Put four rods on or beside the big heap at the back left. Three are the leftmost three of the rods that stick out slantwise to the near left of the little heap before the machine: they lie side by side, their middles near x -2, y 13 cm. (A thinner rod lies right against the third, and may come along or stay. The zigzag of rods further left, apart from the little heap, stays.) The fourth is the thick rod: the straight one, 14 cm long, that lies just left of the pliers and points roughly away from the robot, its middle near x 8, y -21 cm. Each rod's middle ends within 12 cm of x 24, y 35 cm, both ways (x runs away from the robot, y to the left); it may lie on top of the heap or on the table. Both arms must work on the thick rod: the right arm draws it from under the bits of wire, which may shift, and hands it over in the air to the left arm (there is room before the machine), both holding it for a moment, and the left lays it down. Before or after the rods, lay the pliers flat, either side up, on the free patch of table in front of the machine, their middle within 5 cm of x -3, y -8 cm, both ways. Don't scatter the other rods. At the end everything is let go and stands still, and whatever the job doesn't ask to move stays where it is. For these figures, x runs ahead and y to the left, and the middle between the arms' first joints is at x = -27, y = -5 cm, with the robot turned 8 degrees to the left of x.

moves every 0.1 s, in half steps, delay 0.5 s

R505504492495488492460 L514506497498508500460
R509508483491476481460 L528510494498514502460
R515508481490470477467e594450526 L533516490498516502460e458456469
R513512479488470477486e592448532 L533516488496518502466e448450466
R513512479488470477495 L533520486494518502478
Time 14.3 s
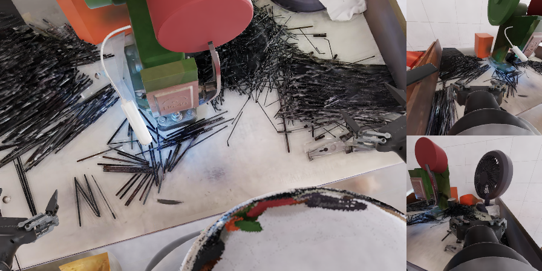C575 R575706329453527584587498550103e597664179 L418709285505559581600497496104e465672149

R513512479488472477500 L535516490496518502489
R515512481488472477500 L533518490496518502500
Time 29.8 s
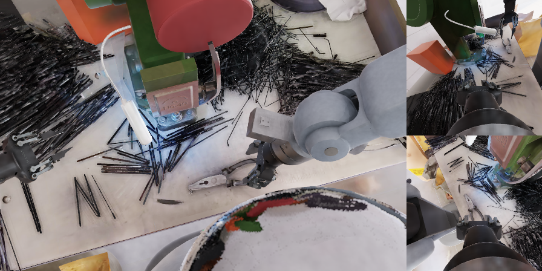C575 R520727295470595497522510597059e611599316 L431721309554566551540533415034e403669181

R514498503496522496500 L550490465514520507500
R516498507494526494500e496488498 L559490460518524507500
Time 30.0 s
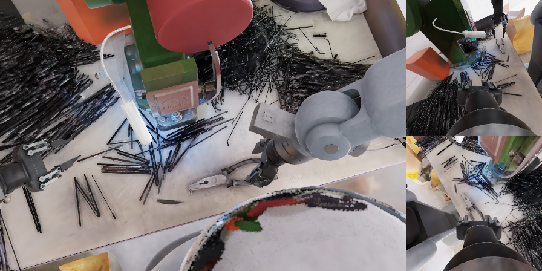C575 R522727296472596498532511594059e612598316 L437721305556566550533538413034e405668177

R514498505496522494500e492486499 L550492465514518505500
R517498509498522494500 L554490470514518505500
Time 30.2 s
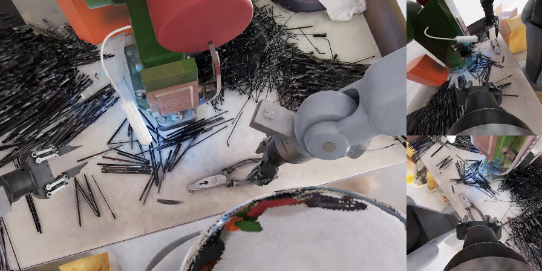C575 R524727296474597499540511591059e610596316 L441720301558565549525543413034e406668174

R522498505495528492500 L562488470515524509500
R516498505494520494500 L552490477512518505500
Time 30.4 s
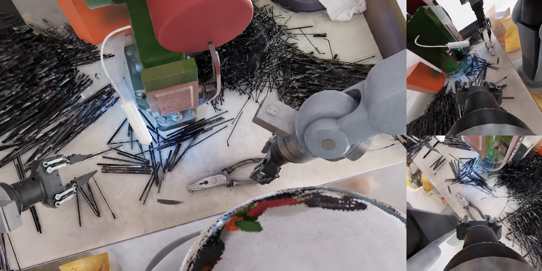C575 R526727297477597500547511587059e611596316 L446720297560564548518548414034e408667170

R511498509496520496500 L555486484514518505500
R519498511496528494500 L565488482517524509500
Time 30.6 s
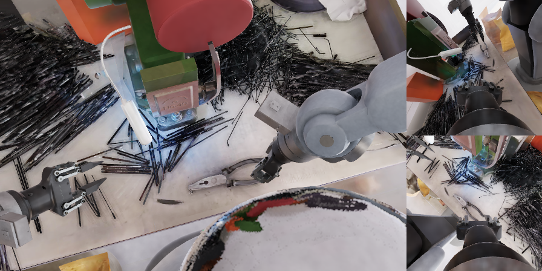C575 R528727297479598500556512582059e611595316 L451720293562563547510553416034e410666167

R513498509498522494500 L557486488514520505500
R513498509496522494500 L554484496512518505500e487500511
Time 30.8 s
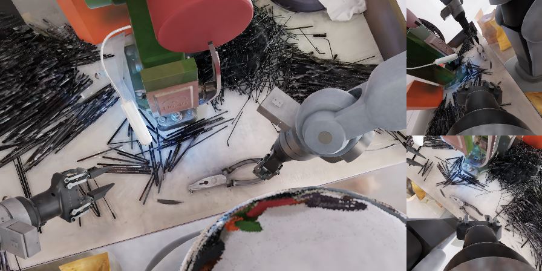C575 R530727298482598500564511576059e611595316 L456719290563563545502557418034e412666165

R518498507494526494500 L564484500516522507500e481504521
R513498511498520496500 L556484500514520505500
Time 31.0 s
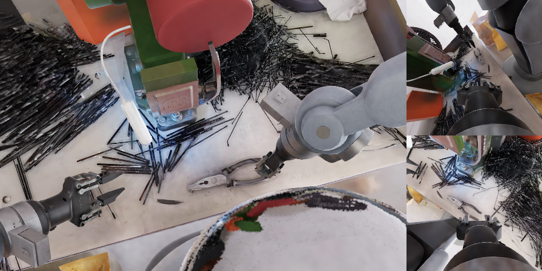C575 R532727298484599500568511573059e611594315 L460718288564562544497560420034e413665164

R513498511498522496500 L556484506514520505500
R517498509494528494500 L565482512517522509500
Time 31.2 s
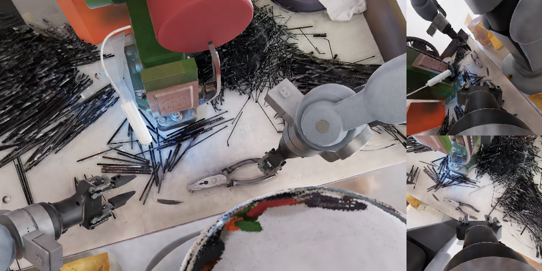C575 R534727299487599500576510564059e612594315 L467718286566562542487565425034e414666164

R513500509496522494500 L559480512514520507500e477514541
R513500511498520494500 L559480512514520505500e473514550
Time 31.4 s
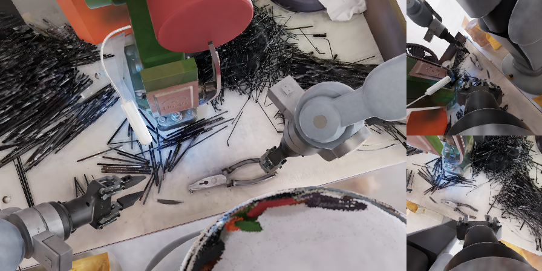C575 R536727299490599499582509557059e612594314 L473717286567562540480567429034e413666165

R516498507496522494500e517516493 L557484514516520507500
R513498509496522494500e523522490 L557482514514518505500
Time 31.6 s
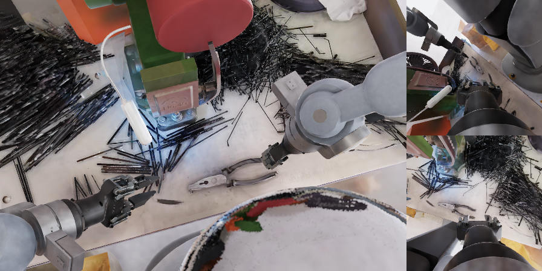C575 R538727300491600498586508550059e613594314 L478716286569562538474570433034e412668167

R506500504498514498500 L536486508508512503500
R504500502498510498500 L528488508506510502500e484506533
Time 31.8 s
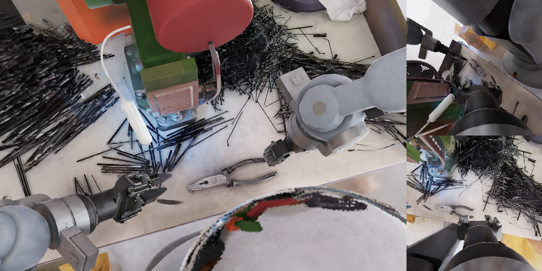C575 R540727301494600497591507541059e614594313 L484715287569562536467572439034e410670171

R508500503496510498500 L530490508508510503500e484504535
R506500504498510498500e517520493 L528490508508510503500
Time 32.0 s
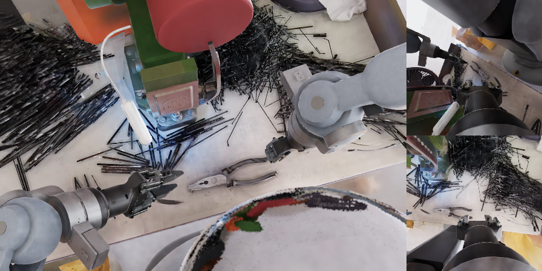C575 R541727302496600497594505534059e614595313 L490714288570563535461574445034e408672176

R506500504498510498500e519524491 L524490504506508502500
R502502498498508500500 L520490505506506502500
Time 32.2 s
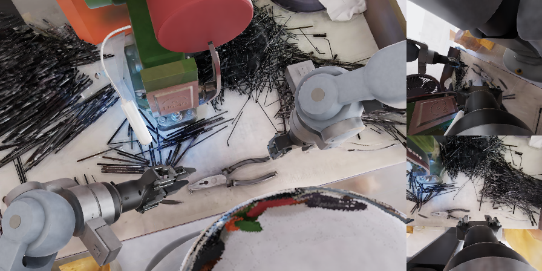C575 R543726302498600496596503528059e616597312 L494713289571563533457575450034e408674180

R502500502500506500500 L518492503504506500500e489500521
R502500500498504498500 L516492503e485496521
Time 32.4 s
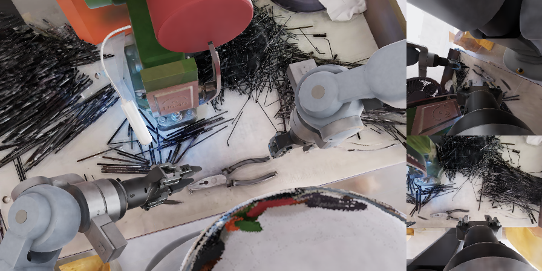C575 R543726303499600495597503524059e617598312 L497712290571562532454576454034e407676184

R502500500498504498500e515524493 L510496505504504502500
R502500502500504500500e521530489 L512496505504504502500
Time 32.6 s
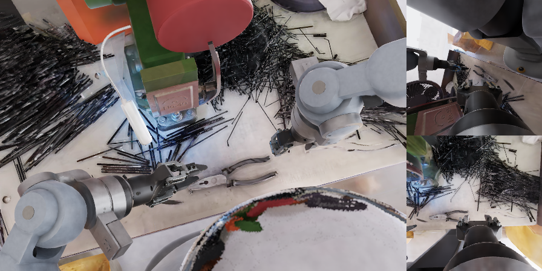C575 R544726303500600494598502520059e618599311 L500711291571563531452576457034e406677186

R502502498498506500500 L514494503504504500500
L510494503e489496513
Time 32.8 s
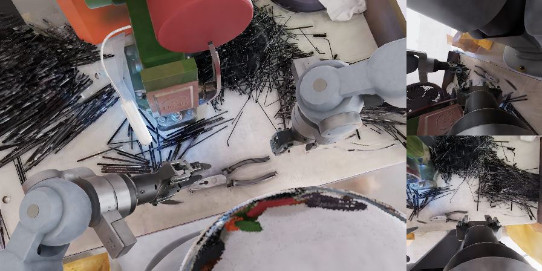C575 R545726303500600494598501518059e619600311 L501711291571563531451576458034e407678188

L506496500e487492511
Re508512495
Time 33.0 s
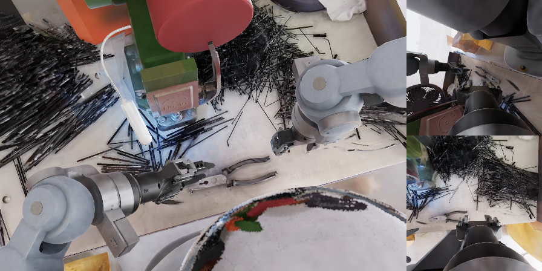C575 R545726303501600494599500516059e620601311 L503710292572563530450577460034e405677190

Re508512495
hold
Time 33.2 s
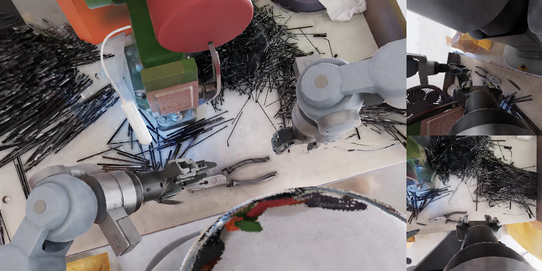C575 R545726304501600493599500515060e621603310 L503710292572563530449577461034e405678191

hold
hold
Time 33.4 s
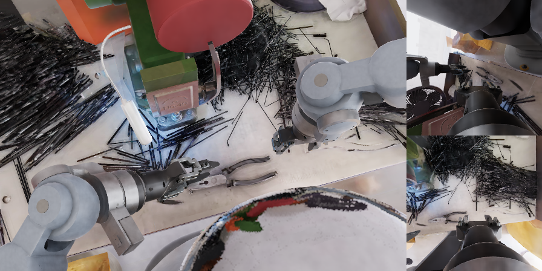C575 R546727304501600493599500514060e621604310 L505710292572562530449577463034e404678192

R499512516500502500469
R498522528500502500469
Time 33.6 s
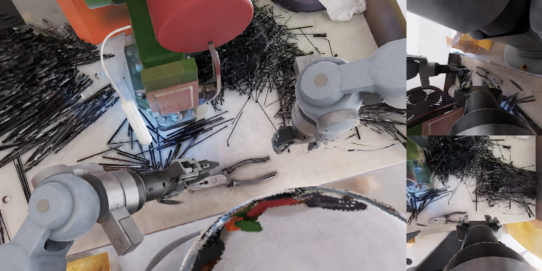C575 R546727304501600493599500513060e622605310 L505710292572562530449577463034e404677193

R498524530502502500477
R499516518500502500493e506526500
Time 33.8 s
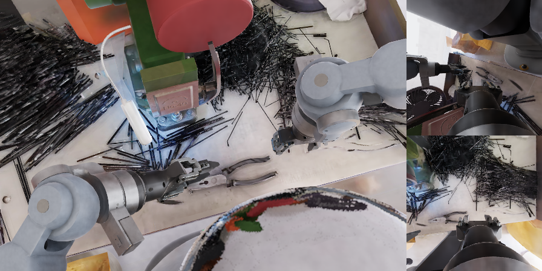C575 R546727304501600493599500513060e622605309 L505710292572562530449577463034e404677193

R500516506e508530497
R500520502
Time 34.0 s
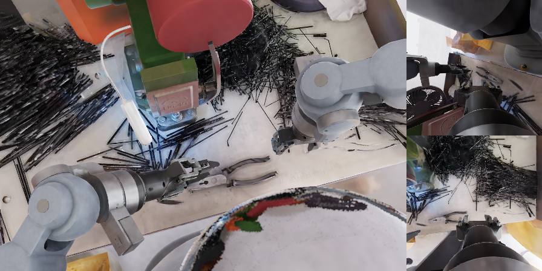C575 R545727304501600493599500513055e622605310 L505710292572562530449577463034e404677193

R500518502
R498516502
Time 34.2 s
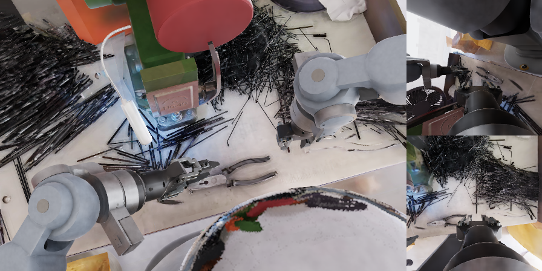C575 R545729307501600493599500513033e621606310 L505710292572562530449577463034e404677193

R500516502e504524498
R502516500e508528495
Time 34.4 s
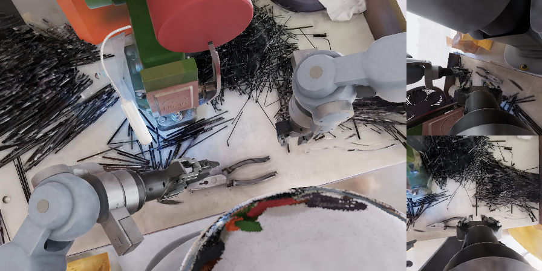C575 R545731308501600493599500512029e621608311 L505710292572562530449577463034e404677193

R502516500
R500510500
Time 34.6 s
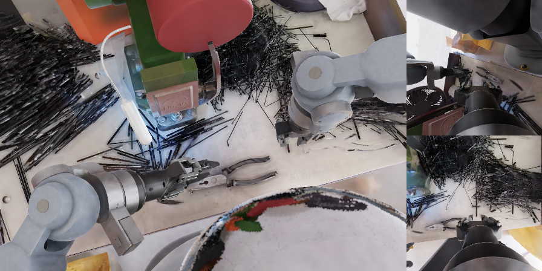C575 R545733309501600493599500512029e621610311 L505710292572562530449577463034e404677193

R498504500
hold
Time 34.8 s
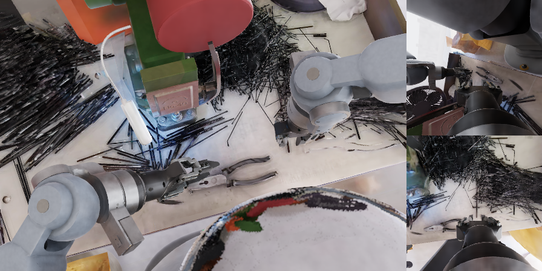C575 R545734309501600493599500512029e621611311 L505710292572562530449577463034e404677193

hold
hold
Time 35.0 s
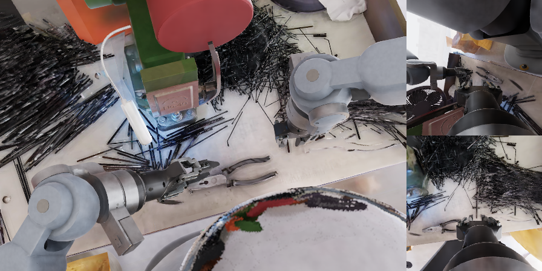C575 R545736309501600493599500512029e621614311 L505710292572562530449577463034e404677193

hold
hold
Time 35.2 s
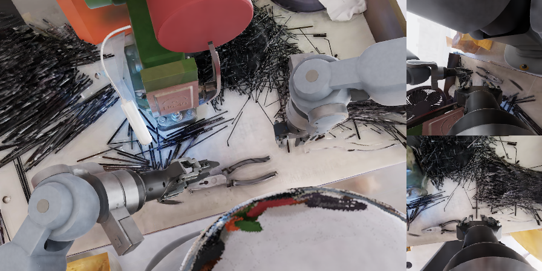C575 R545736309501600493599500512029e621614311 L505710292572562530449577463034e404677193

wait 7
R502502500500500500472
R502502500500500500472
R502500500500500500482
hold
hold
